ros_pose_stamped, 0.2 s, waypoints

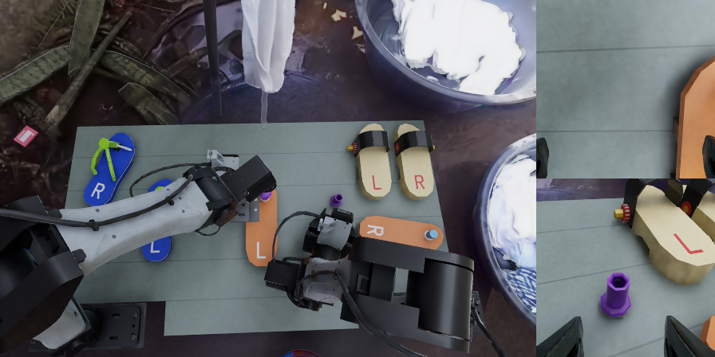R 206 -170 132, 85 -35 -39, -33 -93 13, 51. L 234 75 162, 25 5 -97, -2 -100 -6, 97. Camera 55 3 883, 31 -3 -95, -3 -100 2
right_pose: {position: {x: 0.2063, y: -0.1696, z: 0.1321}, orientation: {x: 0.827, y: -0.103, z: 0.533, w: 0.148}}
right_gripper: {position: 0.0505}
left_pose: {position: {x: 0.2345, y: 0.0753, z: 0.1624}, orientation: {x: -0.992, y: 0.012, z: -0.123, w: 0.027}}
left_gripper: {position: 0.0974}

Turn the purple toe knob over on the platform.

right_pose: {position: {x: 0.2140, y: -0.1886, z: 0.1323}, orientation: {x: 0.828, y: -0.123, z: 0.526, w: 0.149}}
right_gripper: {position: 0.0502}
left_pose: {position: {x: 0.2344, y: 0.0753, z: 0.1621}, orientation: {x: -0.992, y: 0.012, z: -0.123, w: 0.027}}
left_gripper: {position: 0.0982}
